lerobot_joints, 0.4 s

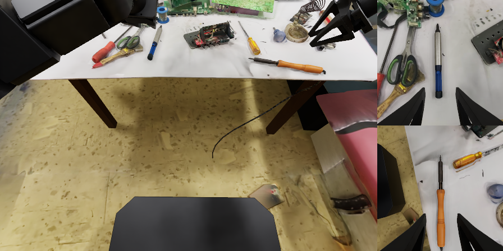R joints -70 48 61 -59 -84 68 72, 634 -300 103, 13 51 -85, 97 -25 0, 42. L joints 69 -29 -68 91 59 48 -75, 693 145 102, 52 -7 -85, -12 -99 0, 41. Torso joints 220. Base. Camera 215 24 365, 50 0 -87, 1 -100 0
{"right_j1.pos": -70.5, "right_j2.pos": 48.2, "right_j3.pos": 61.0, "right_j4.pos": -58.9, "right_j5.pos": -84.2, "right_j6.pos": 68.4, "right_j7.pos": 71.8, "right_grip.pos": 42, "left_j1.pos": 68.9, "left_j2.pos": -29.0, "left_j3.pos": -67.6, "left_j4.pos": 90.6, "left_j5.pos": 58.7, "left_j6.pos": 47.9, "left_j7.pos": -75.1, "left_grip.pos": 41, "t1.pos": 220.0, "forward.pos": 0.0, "left.pos": 0.0, "turn_left.pos": 0.0}

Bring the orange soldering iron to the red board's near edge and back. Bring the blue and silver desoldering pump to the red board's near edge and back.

{"right_j1.pos": -70.6, "right_j2.pos": 48.4, "right_j3.pos": 61.1, "right_j4.pos": -58.9, "right_j5.pos": -84.2, "right_j6.pos": 68.4, "right_j7.pos": 71.8, "right_grip.pos": 42, "left_j1.pos": 68.9, "left_j2.pos": -29.0, "left_j3.pos": -67.6, "left_j4.pos": 90.6, "left_j5.pos": 58.7, "left_j6.pos": 47.9, "left_j7.pos": -75.1, "left_grip.pos": 42, "t1.pos": 220.0, "forward.pos": 0.0, "left.pos": 0.0, "turn_left.pos": 0.0}
